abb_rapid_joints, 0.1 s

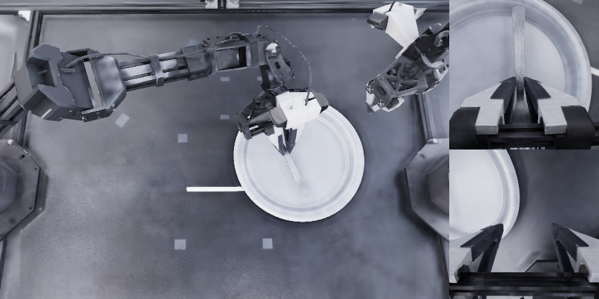R joints -57 -22 50 16 62 -3, 147 -299 101, -13 22 -97, 48 -84 -25, 53. L joints 19 53 -41 -40 80 95, 70 -120 57, -59 -22 -78, -38 92 3, 8. Camera -155 -3 790, 29 0 -96, -1 -100 0
T_ROB_R: MoveAbsJ [-56.6,-22.0,49.6,16.2,61.6,-2.6], vmax, fine, tool0;
T_ROB_R: g_MoveTo 53.1;
T_ROB_L: MoveAbsJ [18.8,52.5,-40.6,-39.6,79.7,94.5], vmax, fine, tool0;
T_ROB_L: g_MoveTo 8.0;

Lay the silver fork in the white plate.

T_ROB_R: g_MoveTo 51.6;
T_ROB_L: MoveAbsJ [19.0,53.1,-40.8,-40.7,74.6,91.5], vmax, fine, tool0;
T_ROB_L: g_MoveTo 0.0;
